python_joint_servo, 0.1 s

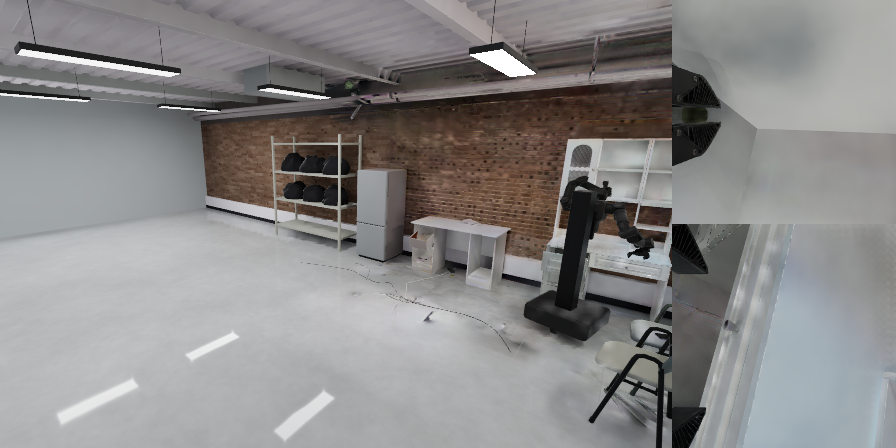R joints 56 -25 -27 -122 -13 15 38, 250 -354 33, 63 38 -68, 52 -85 0, 108. L joints 40 170 41 -91 159 -25 79, 665 194 554, 73 62 -27, 65 -76 0, 15. Camera -3850 -1352 1109, 53 82 -23, 84 -54 0
right.servo_j([0.979, -0.433, -0.473, -2.137, -0.230, 0.260, 0.655])
right.gripper.move(0.108)
left.servo_j([0.701, 2.974, 0.724, -1.580, 2.779, -0.435, 1.380])
left.gripper.move(0.015)

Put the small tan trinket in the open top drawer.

left.servo_j([0.677, 2.980, 0.742, -1.611, 2.786, -0.444, 1.405])
left.gripper.move(0.000)
